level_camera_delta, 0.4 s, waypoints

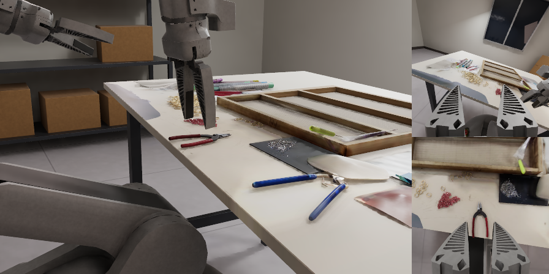R -13 199 841, 12 99 7, 49 1 -87, 72. L -240 85 1046, 83 37 42, 53 -29 -80, 119. Camera 249, 0 27 96, 100 0 0

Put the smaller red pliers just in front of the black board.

R503533505500496499501
